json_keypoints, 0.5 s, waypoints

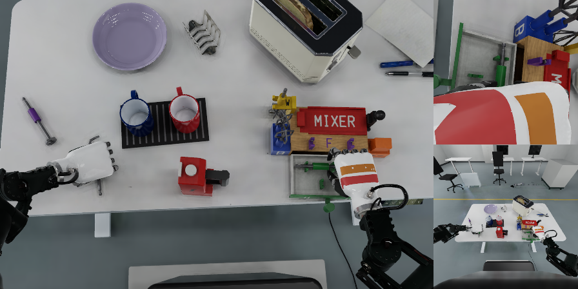R 380 -234 66, 37 41 -83, 90 5 43, 23, tips -50 109 195, -57 154 213, -55 106 159, -75 108 152, -96 111 146. L 389 318 8, -20 -3 -98, 48 -87 -7, 30, tips 34 110 188, 39 174 197, 42 129 142, 58 138 132, 77 146 123. Camera 166 35 1075, 26 -1 -97, -3 -100 0
{"right": {"points": [335.5, -283.3, 165.9, 360.7, -235.3, 56.7, 399.8, -233.1, 75.2], "thumb": [-50.0, 108.6, 195.0], "index": [-57.0, 154.4, 212.9], "middle": [-54.6, 106.4, 158.7], "ring": [-75.1, 107.8, 151.8], "little": [-95.5, 111.3, 145.9]}, "left": {"points": [413.1, 321.7, 125.5, 400.6, 295.9, 6.3, 376.6, 339.6, 9.8], "thumb": [34.3, 110.1, 188.5], "index": [38.7, 173.6, 196.8], "middle": [42.3, 128.9, 142.0], "ring": [57.5, 138.0, 132.0], "little": [77.0, 145.7, 123.0]}}

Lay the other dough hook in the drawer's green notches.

{"right": {"points": [333.0, -278.8, 179.8, 354.9, -230.5, 69.3, 400.0, -228.0, 90.6], "thumb": [-50.0, 109.0, 194.9], "index": [-56.9, 153.9, 212.9]}, "left": {"points": [413.1, 321.7, 125.5, 400.3, 296.3, 6.3, 376.9, 339.1, 9.8], "thumb": [34.4, 110.8, 188.4], "index": [38.7, 172.9, 196.7], "ring": [57.5, 137.9, 131.9]}}
